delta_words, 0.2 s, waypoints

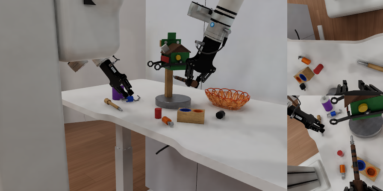R 144 145 756, -34 92 17, 90 27 34, 20. L -60 214 922, 60 80 -2, -52 41 75, 32. Camera 282, 0 24 97, 100 0 0

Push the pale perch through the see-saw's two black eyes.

R right 25 down 7 away 15 tipaway 1 ccw 2 tipright 5 close 20 L left 11 up 2 away 11 tipnear 5 ccw 8 tipleft 3 open 1
